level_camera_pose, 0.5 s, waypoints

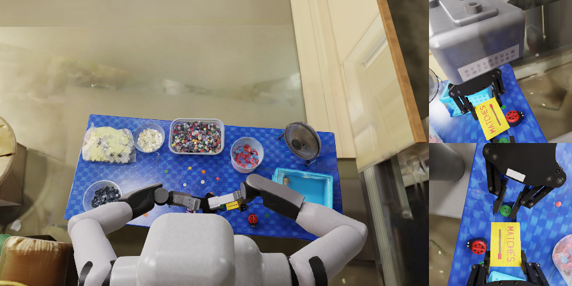R 112 1241 190, -9 100 -3, -19 1 98, 42. L 37 1257 177, 92 37 -10, -19 21 -96, 16. Camera 1419, 1 94 34, 100 -1 0
R528810297491600497481501598042 L509814294592537490481521404016

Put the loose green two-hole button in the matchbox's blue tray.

R528810297491600497481501598000 L509814294592537490481521404031
